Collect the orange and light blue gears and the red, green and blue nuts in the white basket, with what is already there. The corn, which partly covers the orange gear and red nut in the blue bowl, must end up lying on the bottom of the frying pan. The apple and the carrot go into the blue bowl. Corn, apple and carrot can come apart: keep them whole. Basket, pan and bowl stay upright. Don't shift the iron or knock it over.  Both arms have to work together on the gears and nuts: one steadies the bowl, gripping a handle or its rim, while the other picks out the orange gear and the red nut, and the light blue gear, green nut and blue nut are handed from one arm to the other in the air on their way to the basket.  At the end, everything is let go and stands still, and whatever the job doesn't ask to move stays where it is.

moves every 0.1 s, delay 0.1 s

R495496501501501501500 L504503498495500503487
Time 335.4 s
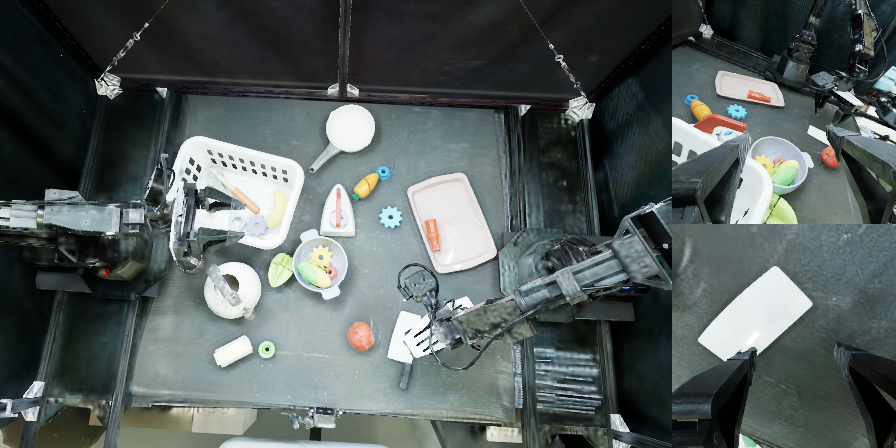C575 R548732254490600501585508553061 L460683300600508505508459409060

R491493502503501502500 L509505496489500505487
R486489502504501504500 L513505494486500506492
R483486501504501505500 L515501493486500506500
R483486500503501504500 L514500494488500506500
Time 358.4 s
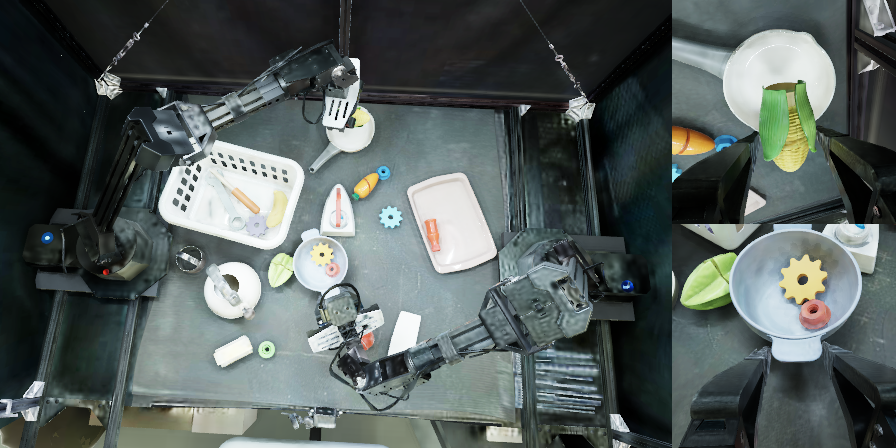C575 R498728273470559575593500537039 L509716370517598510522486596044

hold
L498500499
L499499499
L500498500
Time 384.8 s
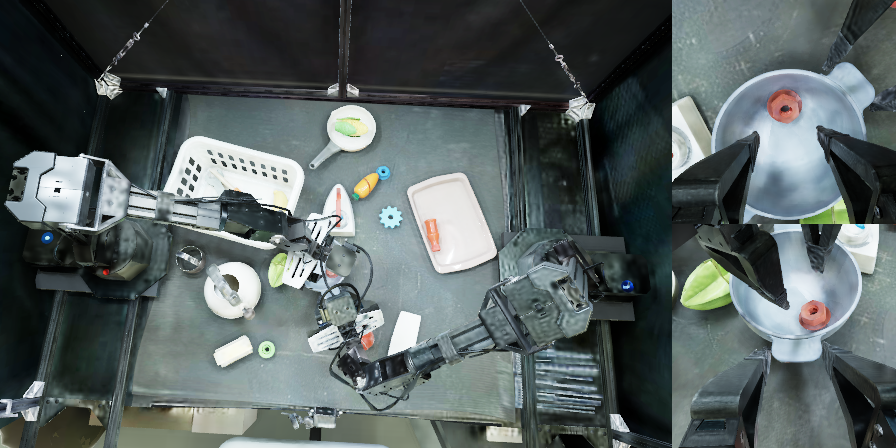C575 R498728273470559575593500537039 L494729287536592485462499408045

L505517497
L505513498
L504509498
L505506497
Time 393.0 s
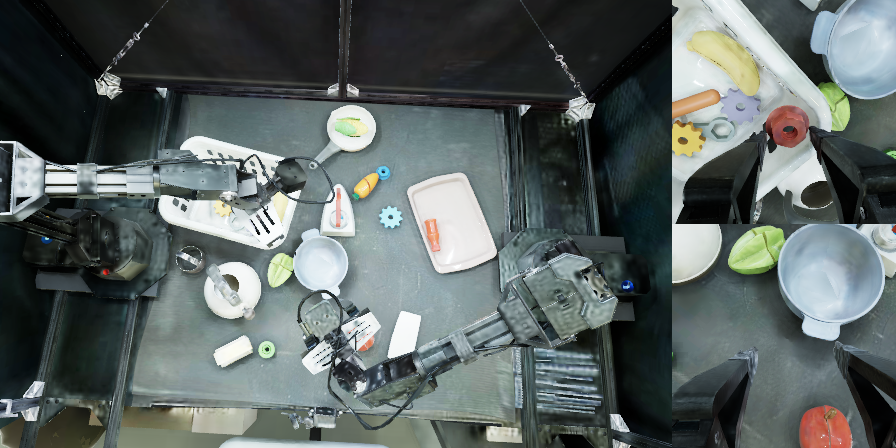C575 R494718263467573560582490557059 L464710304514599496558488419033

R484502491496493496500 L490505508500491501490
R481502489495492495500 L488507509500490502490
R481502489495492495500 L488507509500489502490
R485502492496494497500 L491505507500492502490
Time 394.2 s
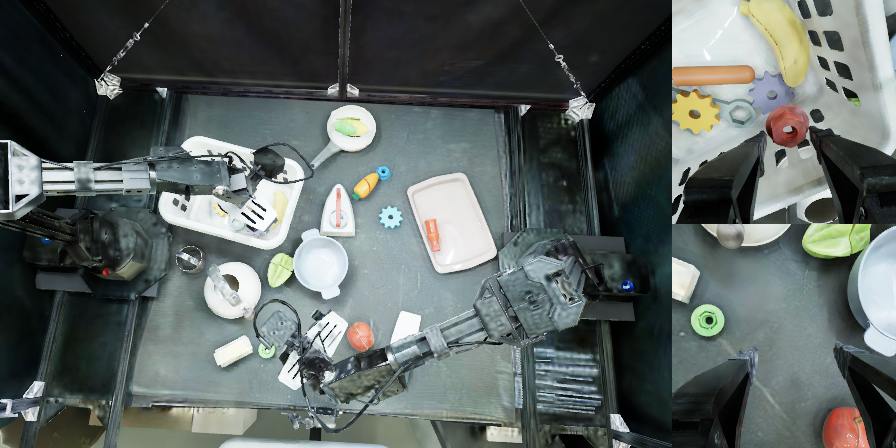C575 R482720255468586541562486577059 L455718309508600498580492440033

R481500489494492497500 L488508509500489502490
R484499492496494498500 L491506507500492502490
R485499492496494498494 L493507506500492502490
R483499491495492498494 L493509505500491502490
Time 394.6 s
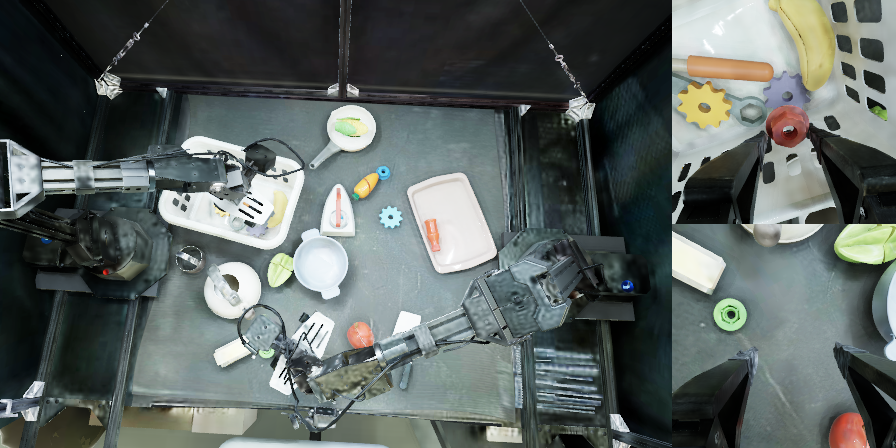C575 R478721252469589533553487584058 L452720311507600498586493449033

R481499490494491497493 L493511504500489503490
R481499490494490497500 L495512504500489504490
R481498490494491497500 L496513503500489504490
R482497490494491498500 L496513503500490504490
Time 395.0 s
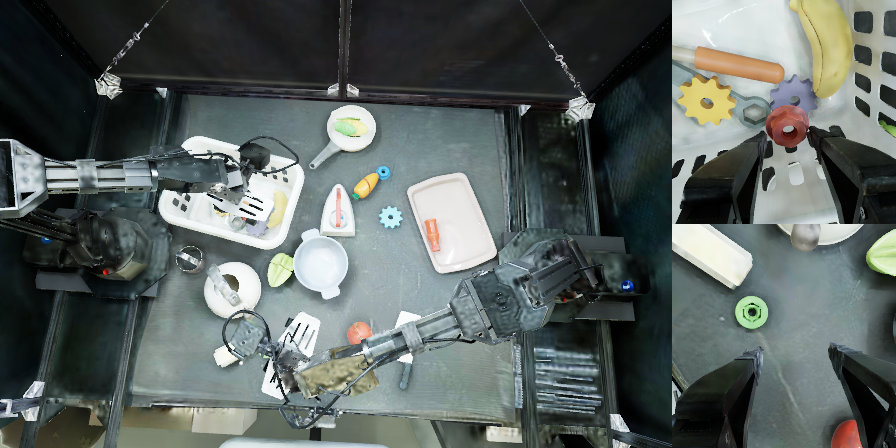C575 R473721249471592525543489590051 L451723312505600499592495460033

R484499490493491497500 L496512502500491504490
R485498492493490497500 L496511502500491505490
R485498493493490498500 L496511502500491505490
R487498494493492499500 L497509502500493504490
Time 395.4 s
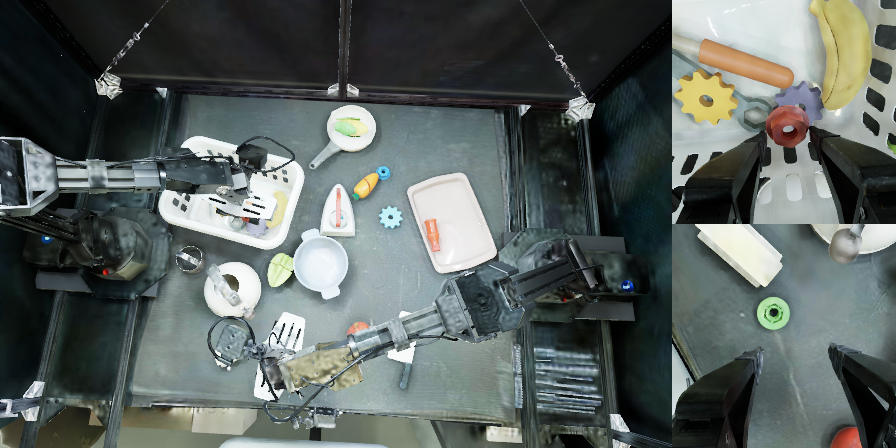C575 R469722246474595515531493595051 L451726312501600499596499471033

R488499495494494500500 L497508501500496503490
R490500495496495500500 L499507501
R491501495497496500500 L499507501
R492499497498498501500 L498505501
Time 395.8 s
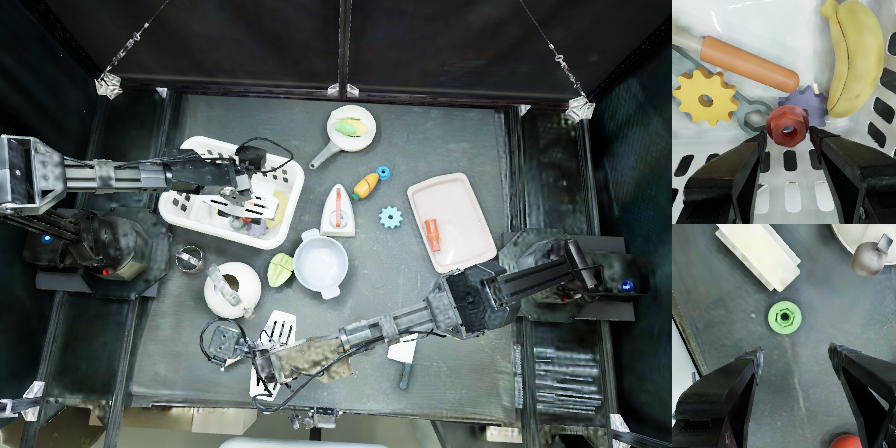C575 R467724244476597508524497597051 L451728313500600499597500475033

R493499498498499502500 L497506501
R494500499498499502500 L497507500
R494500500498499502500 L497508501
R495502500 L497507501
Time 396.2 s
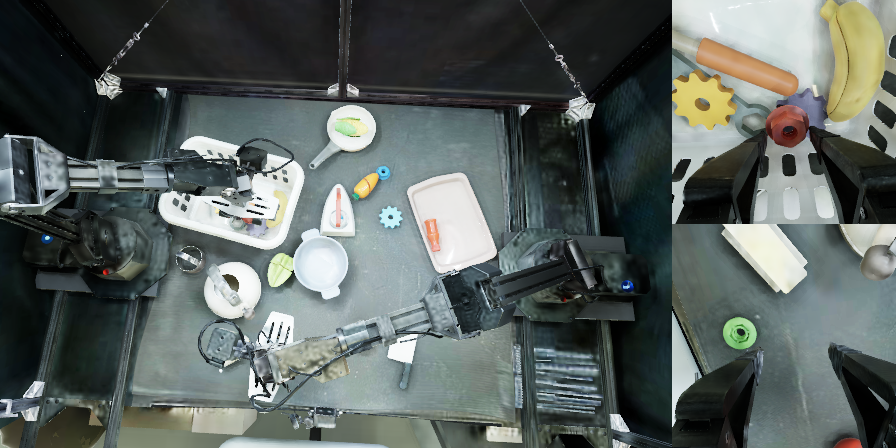C575 R466724244477597507523499597051 L451729313500600499597500475033

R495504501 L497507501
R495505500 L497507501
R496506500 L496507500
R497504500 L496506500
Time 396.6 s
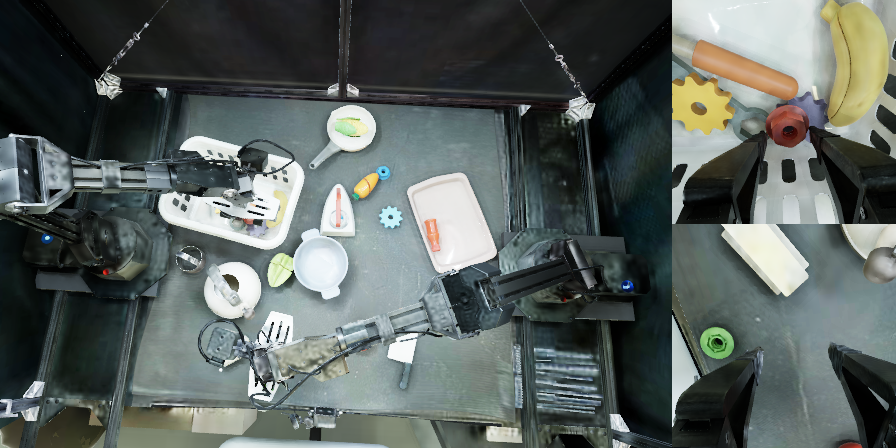C575 R466726244476597506523499597051 L451731313500600499597500475033

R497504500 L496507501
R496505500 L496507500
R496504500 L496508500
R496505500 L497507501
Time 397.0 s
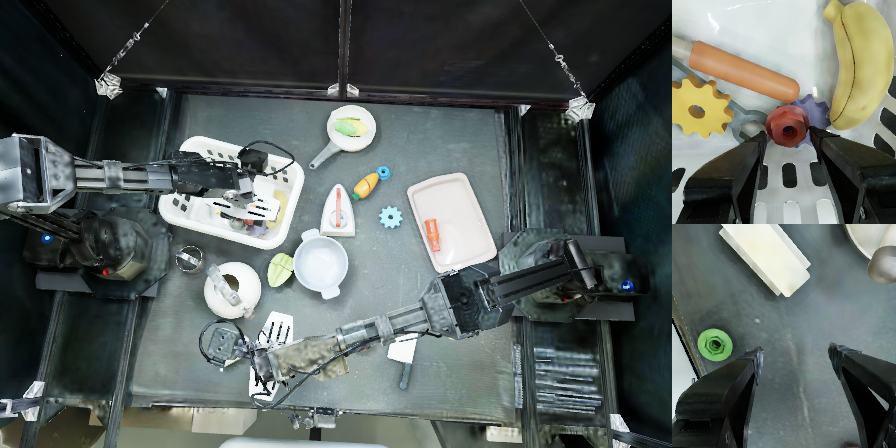C575 R466727244476597506523499597051 L451732313500600499597500475033

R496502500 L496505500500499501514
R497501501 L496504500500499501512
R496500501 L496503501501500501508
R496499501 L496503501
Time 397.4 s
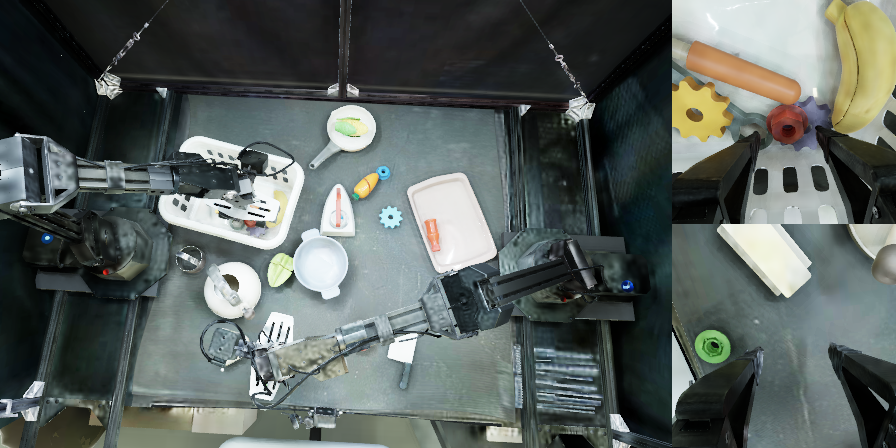C575 R466728244477597506522499597051 L451733313500600499597500475044

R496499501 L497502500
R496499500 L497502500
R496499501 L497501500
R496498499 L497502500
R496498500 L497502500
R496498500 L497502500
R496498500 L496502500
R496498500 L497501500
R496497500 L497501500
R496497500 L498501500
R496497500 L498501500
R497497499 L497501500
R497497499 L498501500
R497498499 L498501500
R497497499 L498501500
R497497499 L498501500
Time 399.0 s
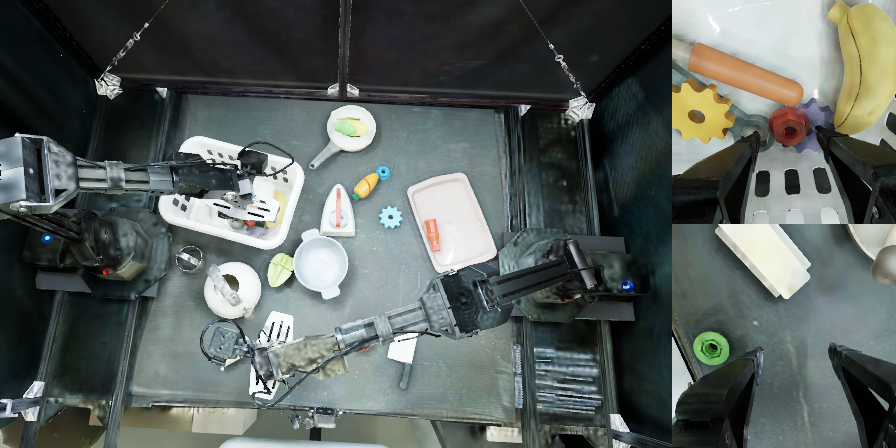C575 R466729244476597506522499597051 L451734313500600500597500475044

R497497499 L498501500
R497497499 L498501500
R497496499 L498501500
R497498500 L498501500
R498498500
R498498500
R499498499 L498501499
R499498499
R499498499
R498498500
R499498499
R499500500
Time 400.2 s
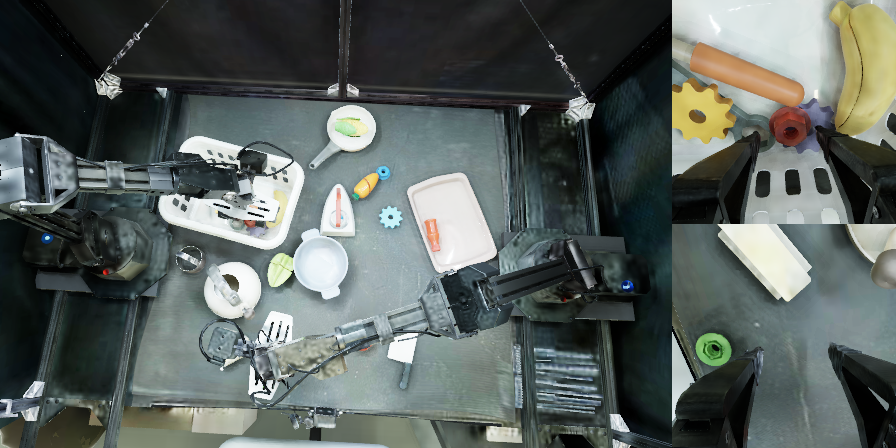C575 R465728244476597506522500597051 L450734313500600500597500476044

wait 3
R500494491500498501500
R500488483500497501500
R502489478500496501500
R504493474500494501500
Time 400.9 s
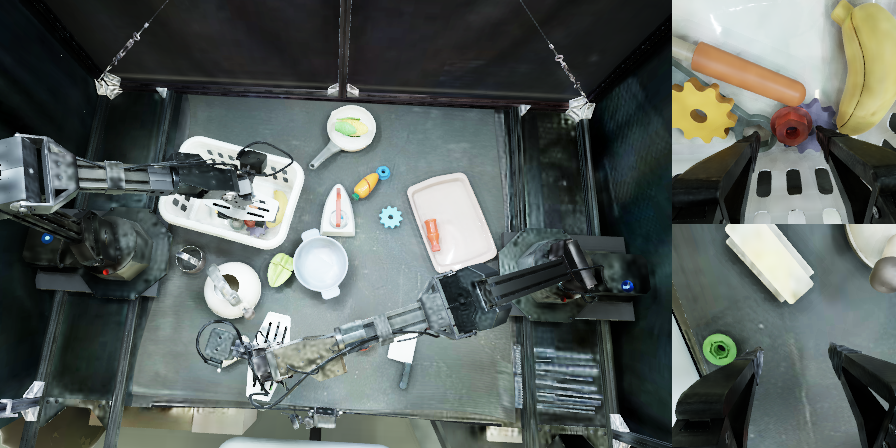C575 R464726243474597506522500598051 L450734313499600500597501476044

R504496478500495501500
R503500480501495501500
R503502482501495502500
R503503481500494502500
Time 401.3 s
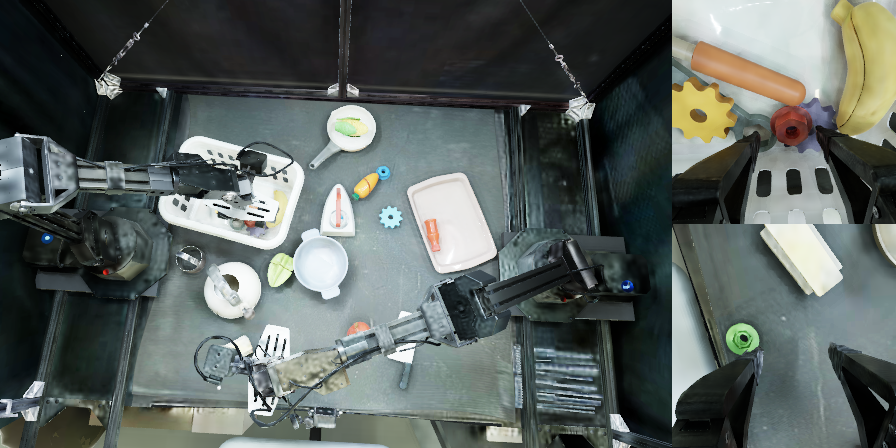C575 R465725237473596504517500599051 L450734313499600500597501476044

R504504480500494502500
R505503482500494501500
R505504483501494501500
R505503484501495501500
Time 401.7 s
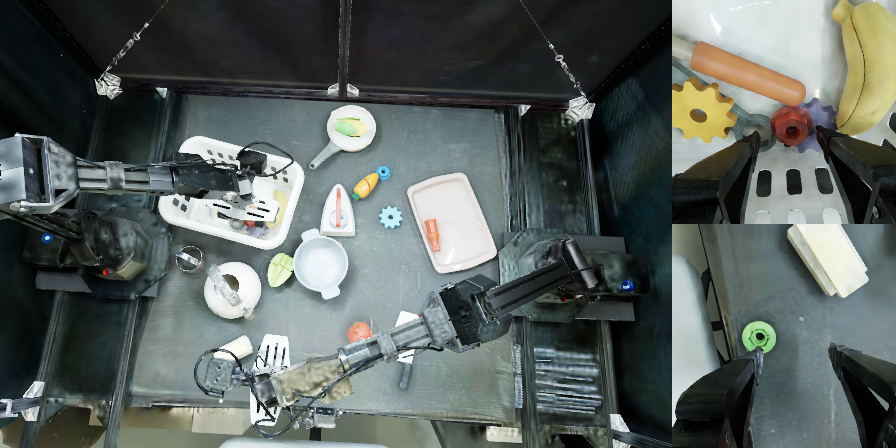C575 R464726232470595503511501599051 L450734313499600500597501476044

R505504487501496500500
R506505487501495500500
R505505488500494501500
R505504488500494502500
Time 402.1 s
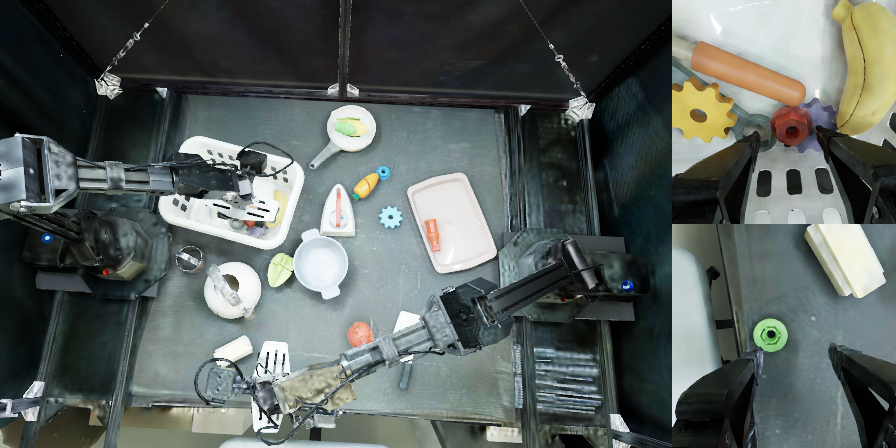C575 R464727230469595502506500600051 L450734313499600500597501476044

R504500488500495502500
R504494486500495503500
R503491486500494504500
R503491488500495504500
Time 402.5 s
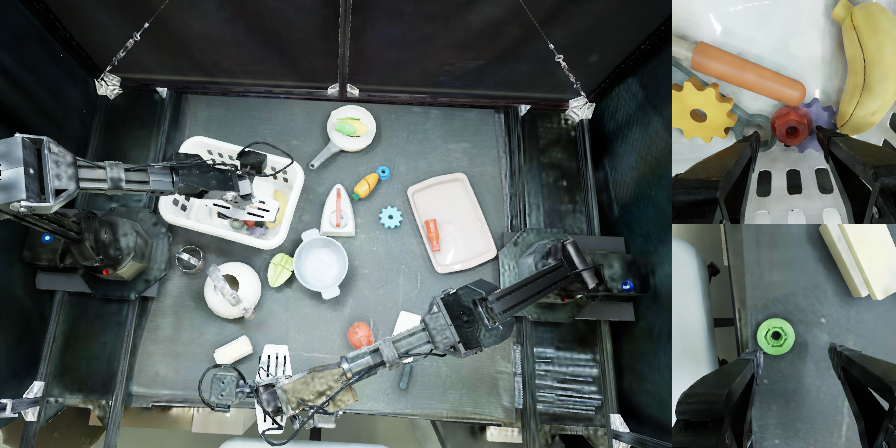C575 R465731228468595501501499600051 L450734313499600500597501476044

R503490489500496503500
R502491491499497502500
R503492492
R503494493
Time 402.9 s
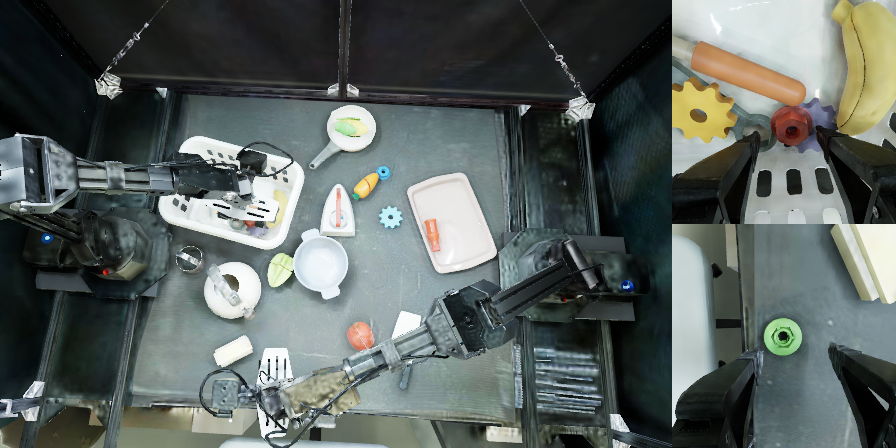C575 R464731227466594500498499600051 L450734313499600500597501476044

R503496493
R503493493
R503495493
R503496493
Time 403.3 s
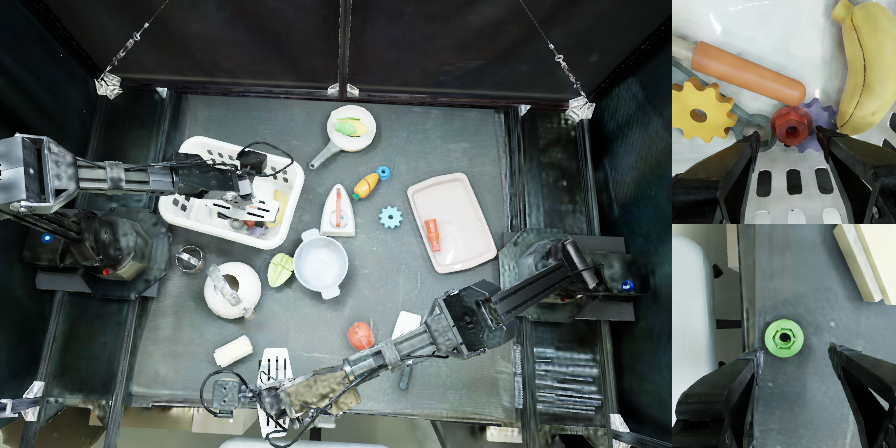C575 R464732226465594500498499600051 L450734313499600500597501476044

R503497493
R504496493
R504495493
R504495493
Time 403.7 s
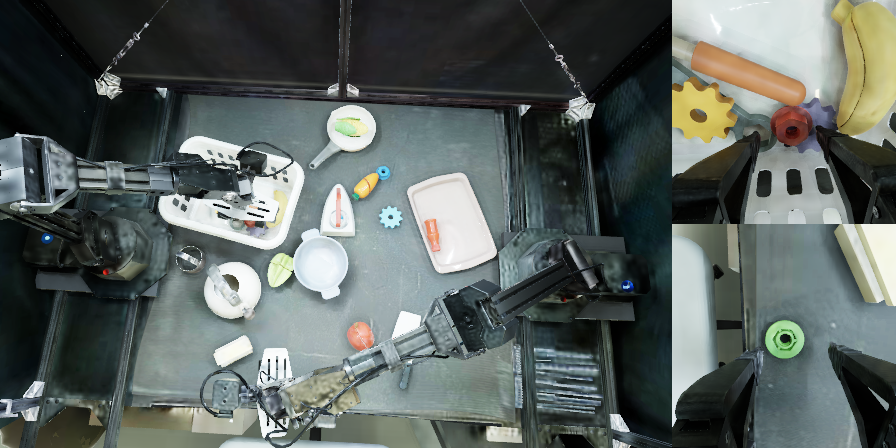C575 R464732226465594500498500600051 L450734313499600500597501476044

R504494493
R504494493
R505495493
R503494493
R503493493
R502493495
R501493496
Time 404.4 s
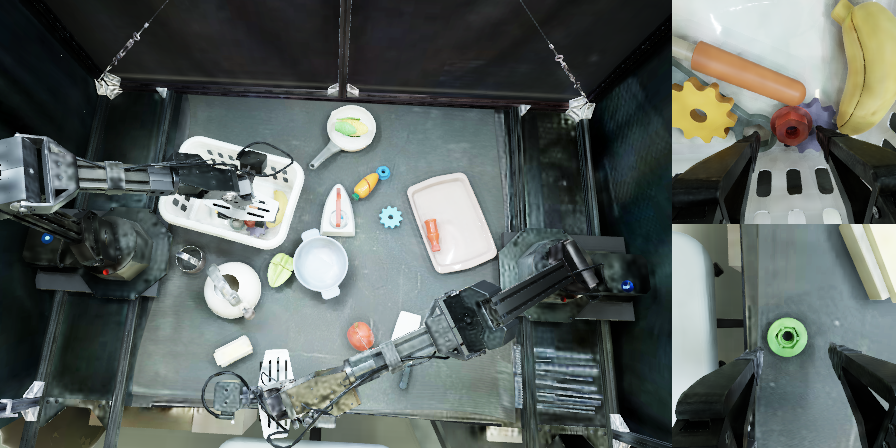C575 R465733226465594500497499600051 L450734313499600500597501476044

R501493496
R502493496
R502493496
R501493496
R501494496
R501494497
R501494496
R501495497
R501494497
R501495497
R501494497
R501496497
R501494497
R501494497
R501494497
R500496495
R499498495
R499500495
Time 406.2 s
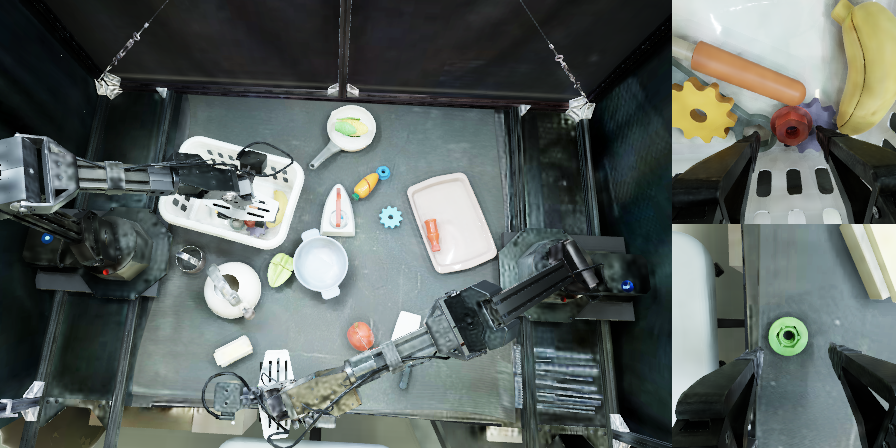C575 R465732225465594499497500600051 L450734313499600500597501476044

R498502495
R499505495
R499508495
R500510495
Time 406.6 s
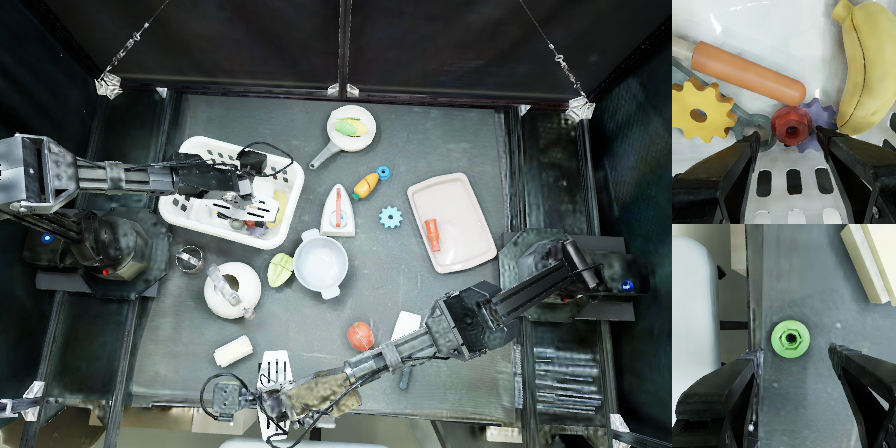C575 R464732225464593499497500600051 L450734313499600500597501476044

R499510495
R499509495
R499509495
R499509496
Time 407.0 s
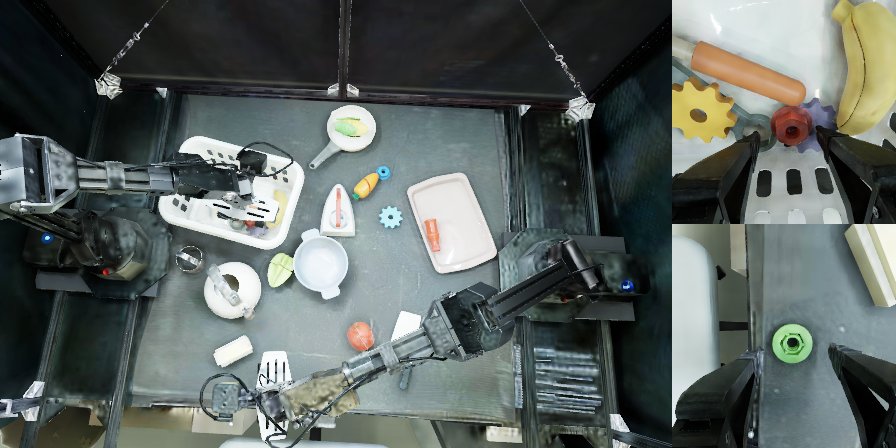C575 R463734225464593499497500600051 L450734313499600500597501476044

R500509496
R499509497
R500507496
R500506497501499500492
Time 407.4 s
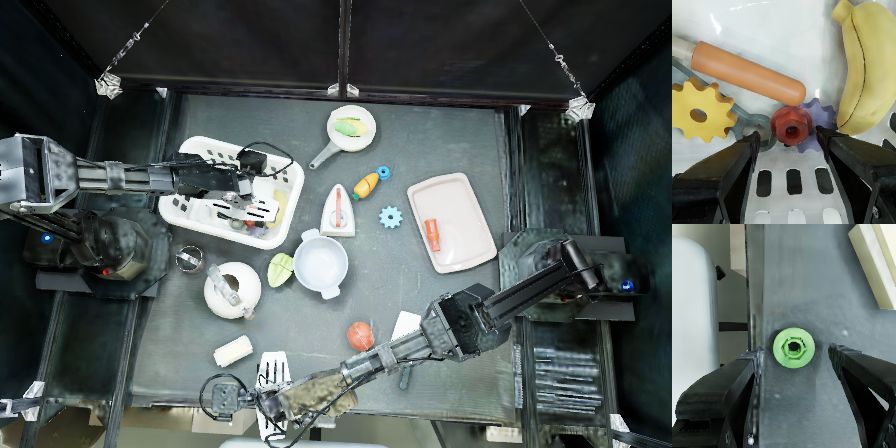C575 R463735224464593499497500600051 L450734313499600500597501476044

R500504498500500500492
R500505497500499500484
R500504497500499500484
R501505497500500500484
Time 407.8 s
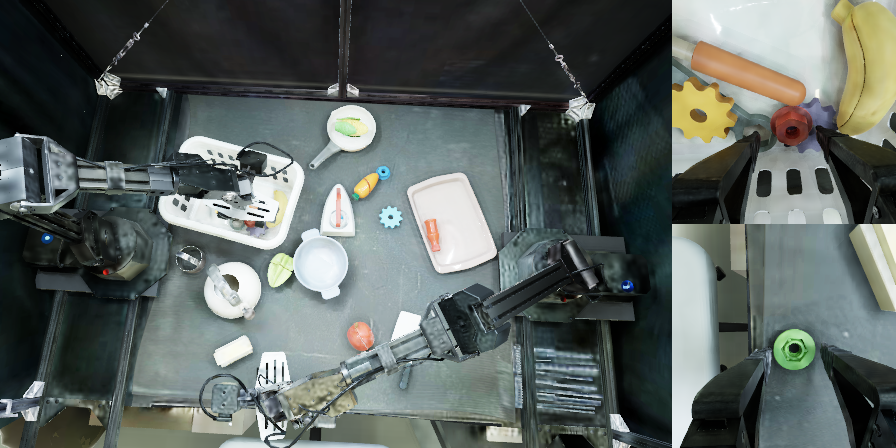C575 R463735224464593499497500600036 L450734313499600500597501476044

R501505498501500499484
R502506498501500499484
R501506500501500499487
R500505501501500500489
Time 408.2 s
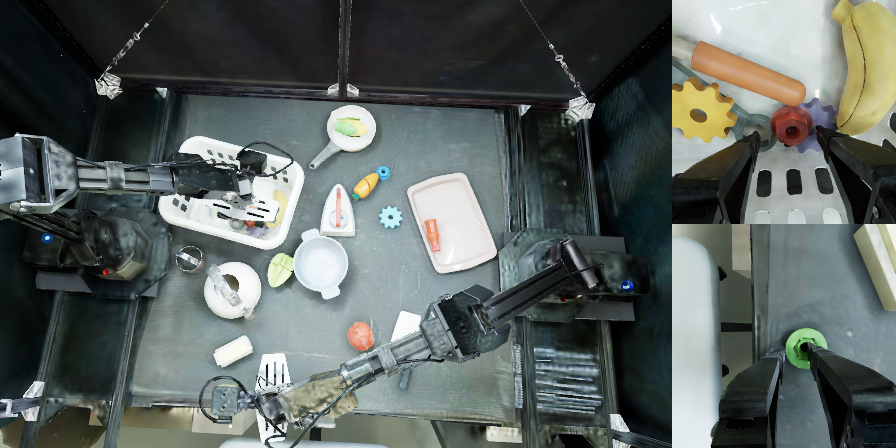C575 R463735223464593499496500600014 L450734313499600500597501476044

R501506501500500499492
R501506502
R501506501
R501506502
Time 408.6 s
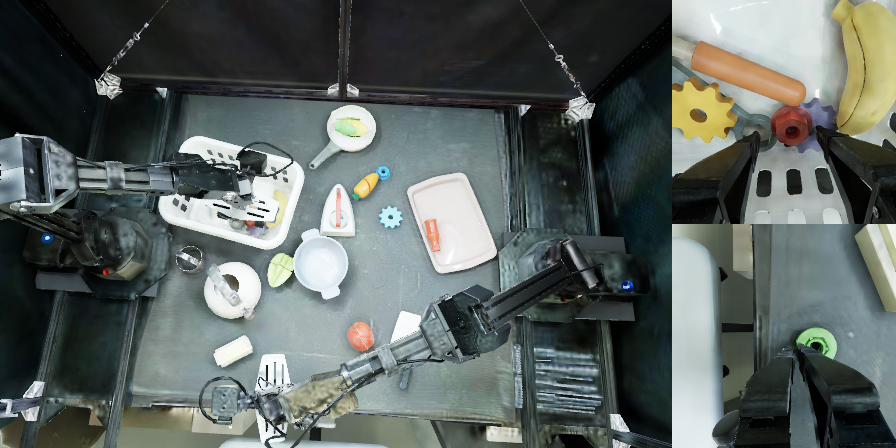C575 R463735223464593498496500600000 L450734313499600500597501476044

R501506502
R500506502
R500506502
R500505502
R501507502
R501506502
R500506502
R500506502
R501507502
R500506502
R500506502
R500505502
R500506502
R500506502
R501507502
R500505502
R500506502
R500505502
R500505502
R500506502
R500505502
R500505502
R500505502
R501506502
R500505502
R500505502
R500500501501500500540
R500496500501500500540
R500496499501500500540
R499496498500500500526
R500499498500500500513
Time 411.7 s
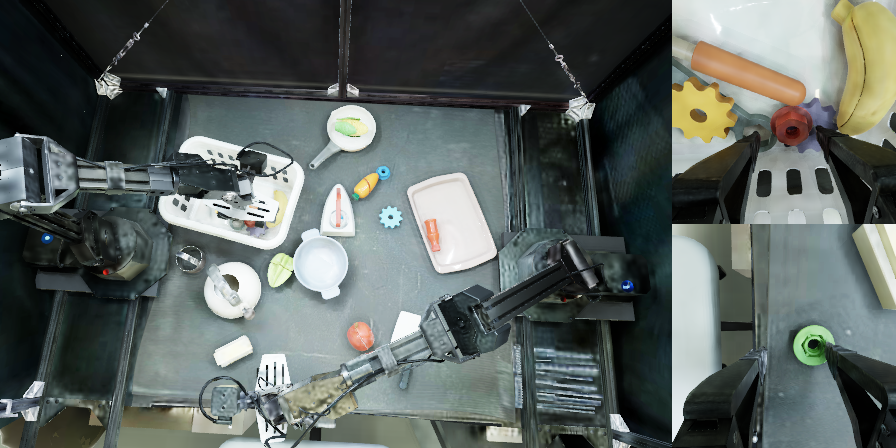C575 R463734223464593499496500600049 L450734313499600500597501476044

R500502498
R500502499
R501503499
R501503502
R501503505
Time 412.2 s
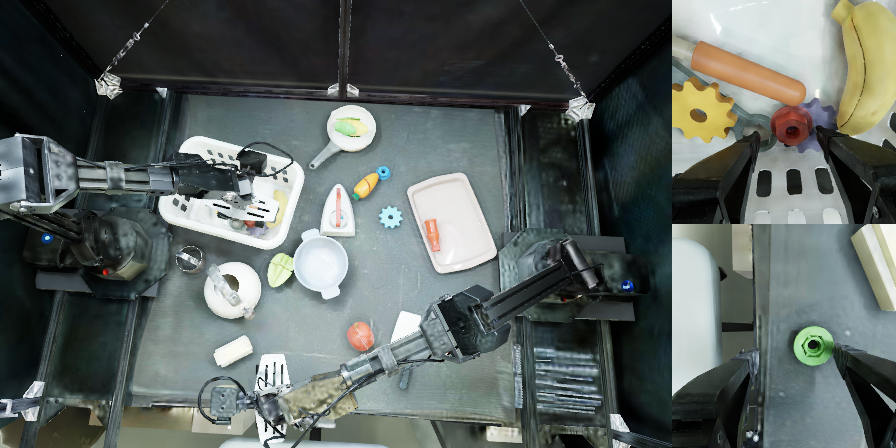C575 R463734223464593499496500600057 L450734313499600500597501476044

R502503508
R500499508
R500498509
R500498510
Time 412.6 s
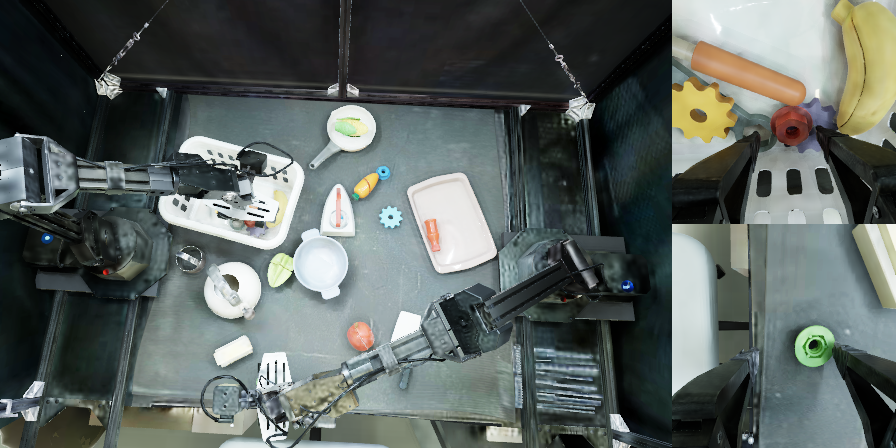C575 R463736224464593499496499600057 L450734313499600500597501476044

R499495508
R499495505
R498496504
R497497504
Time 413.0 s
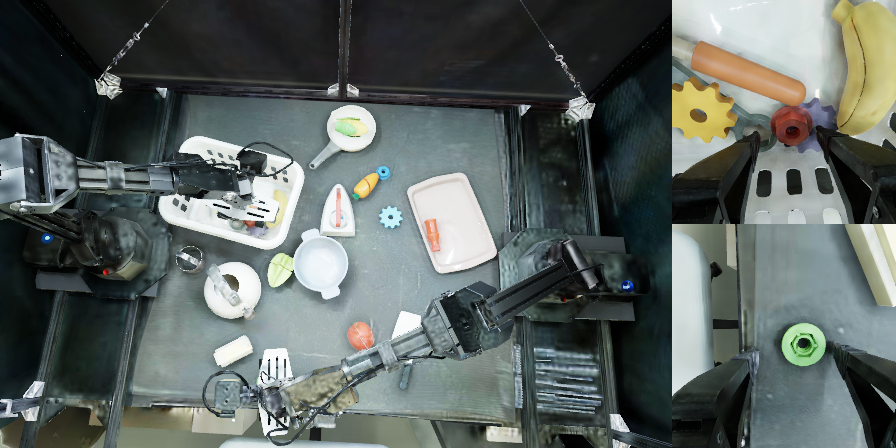C575 R464737226465594499496499600057 L450734313499600500597501476044

R497496505
R497497504
R497499504
R497501503
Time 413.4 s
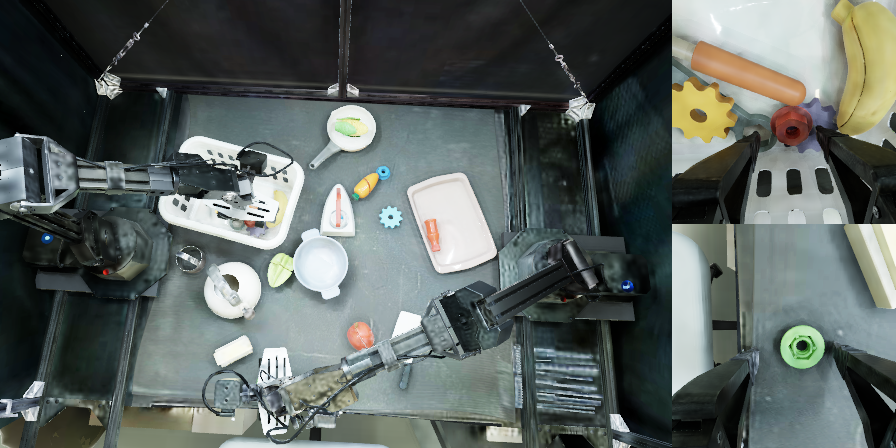C575 R463737226465594499496499600057 L450734313499600500597501476044

R497502504
R496504504
R497505503
R497505503
R498504503
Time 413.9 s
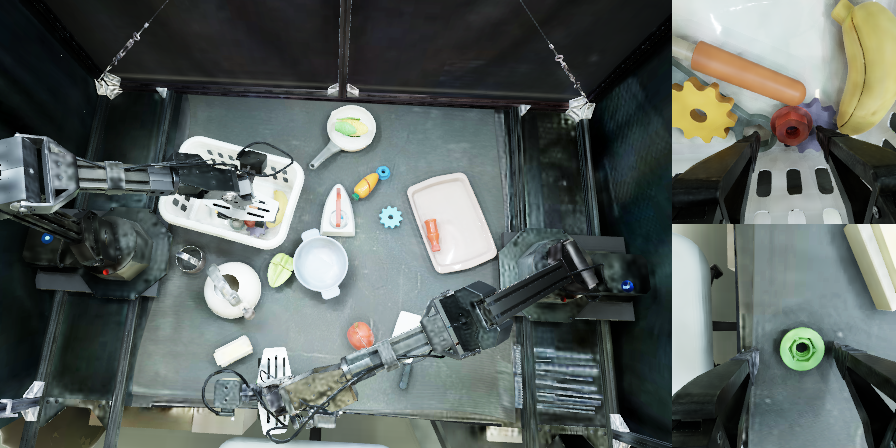C575 R463737226464593499496500600057 L450734313499600500597501476044

R497503503
R497502503
R498503503
R498502503
R498503503
R498503503
R498503504
R498502503
R498502503
R498502503
R498502503
R498503504
R499503504
R499502502
hold
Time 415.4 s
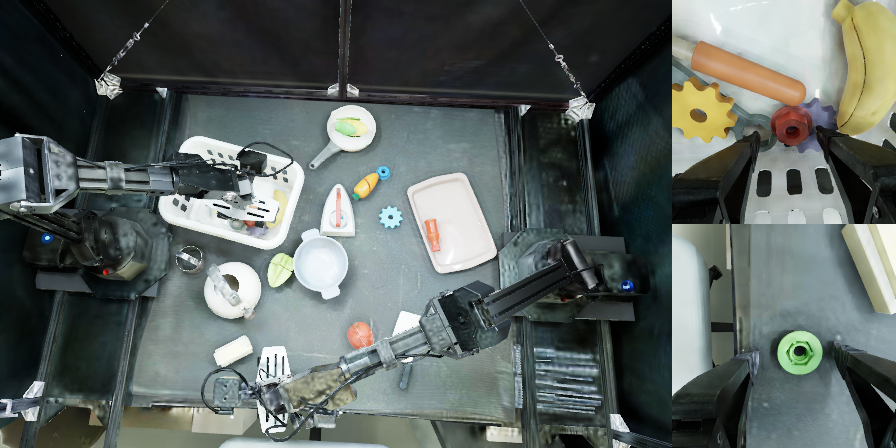C575 R463738227464593499496500600057 L450734313499600500597501476044

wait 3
R500500501500500500492
R500500501500500500492
R500500500500500500484
R500500501500500500484
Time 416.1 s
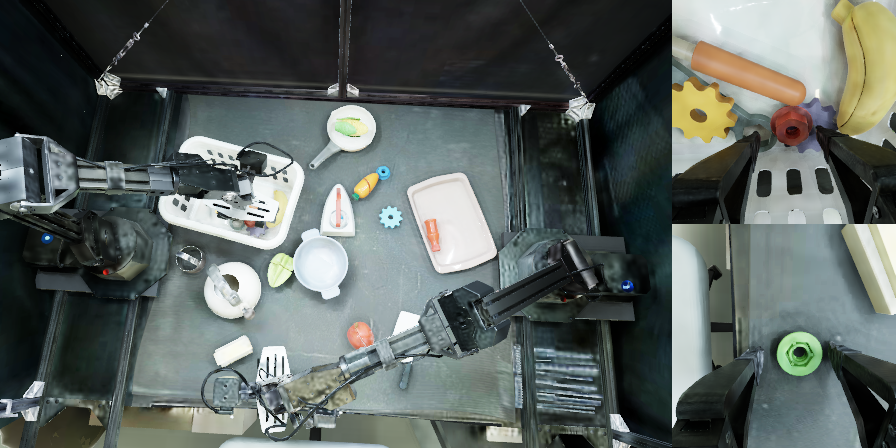C575 R462738227464593499496500600048 L450734313499600500597501476044

R500501501500500500484
R500499501500500500484
R500500501500500500484
R500500500500500500484
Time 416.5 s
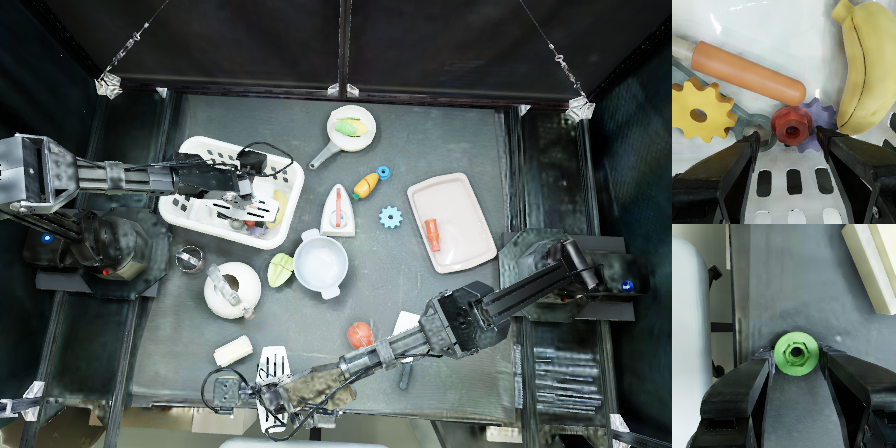C575 R462738227464593499496500600031 L450734313499600500597501476044

R500500501500500500492
R500500501500500500492
R500500501500500500492
hold
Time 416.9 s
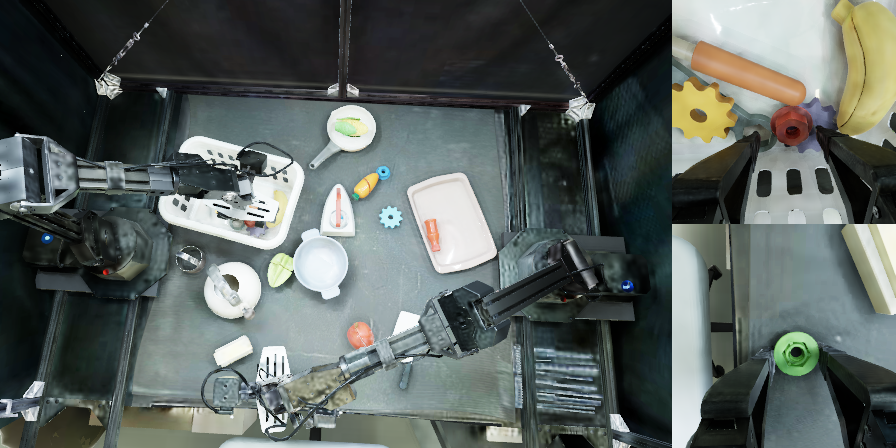C575 R462738227464593499496500600031 L450734313499600500597501476044

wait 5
R501488500 L500489500
R501475501 L500478501
R505465512498504502490 L502466501
R506455522495507505490 L505460501
R510453533493511507490 L506458500
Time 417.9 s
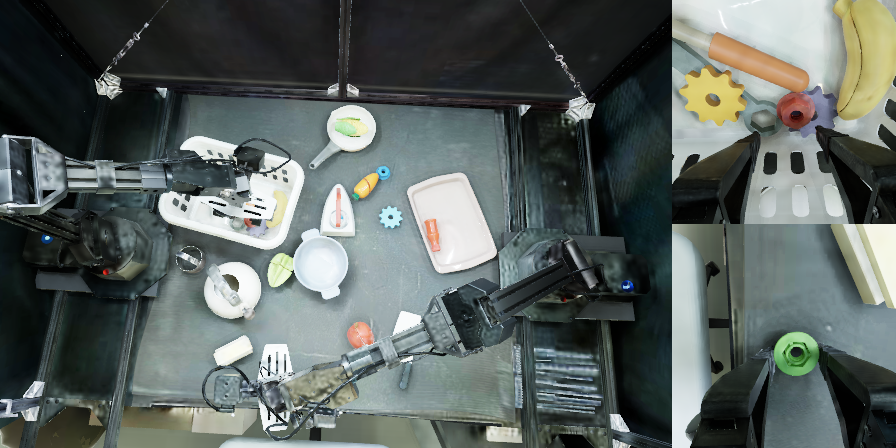C575 R464734229465594499498500600031 L449727313497600500597503476044

R512457540492512507490 L507457499
R510469531493509505490 L509467498501502496500
R508478520495507503490 L511478495501505494500
R507484512496505503490 L512484494502507493500
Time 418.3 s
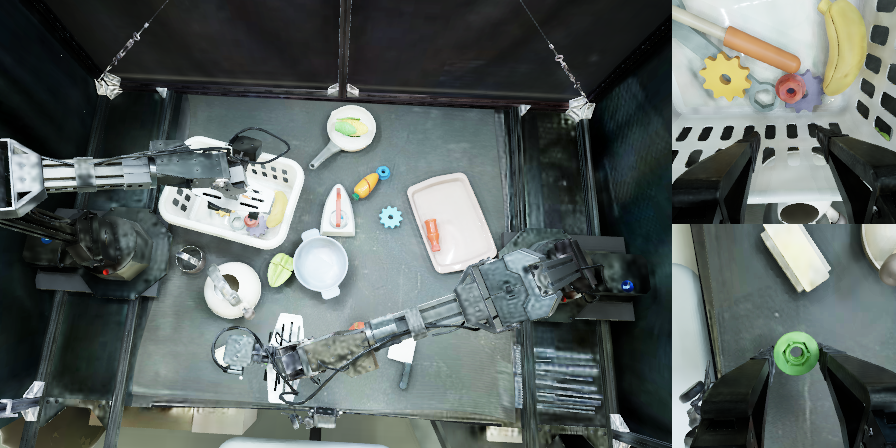C575 R468722242458591497510508599031 L450716312498600500597502475044

R508486509497504503490 L512485493502508493500
R506485511497505503490 L514485494502508492500
R504488510497504502490 L512488496502506494500
R504489510495506503490 L512488495503508491500
